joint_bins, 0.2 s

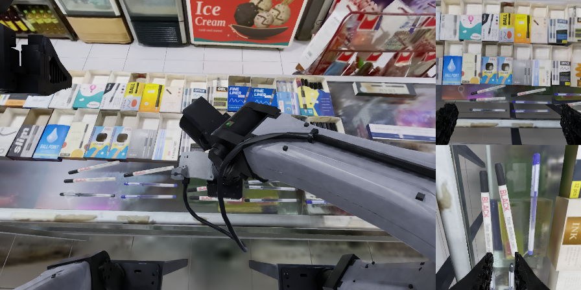R joints 48 94 63 -52 -2 -40, 205 3 79, 5 11 -99, 100 -5 4, 22. L joints 13 76 100 -85 7 10, 270 273 330, 49 0 -87, 0 -100 0, 94. Camera 57 7 558, 45 1 -89, 2 -100 0

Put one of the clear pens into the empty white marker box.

131 135 130 131 127 123 59 128 128 128 128 128 128 255
